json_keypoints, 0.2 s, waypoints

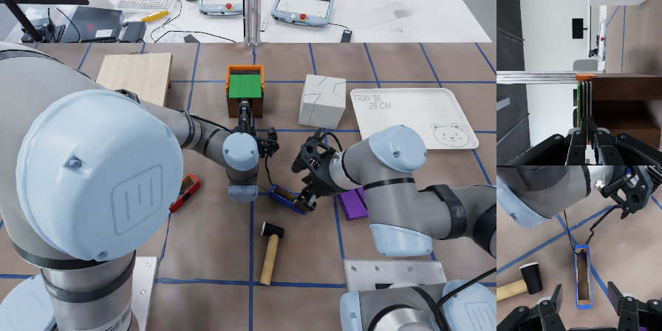R 279 -125 107, 18 32 -93, 87 -49 0, 60. L 569 25 121, 100 1 0, 0 0 -100, 2. Camera 4 -2 725, 49 2 -87, 2 -100 -1
{"right": {"points": [257.2, -163.8, 219.0, 244.6, -105.6, 107.4, 314.0, -145.0, 107.6]}, "left": {"points": [449.0, 24.1, 121.5, 569.0, 25.4, 109.9, 569.1, 25.4, 132.3]}}

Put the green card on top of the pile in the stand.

{"right": {"points": [257.1, -163.8, 219.0, 244.6, -105.6, 107.5, 313.8, -144.9, 107.6]}, "left": {"points": [461.0, 24.3, 121.6, 581.0, 25.7, 110.3, 581.1, 25.8, 131.9]}}
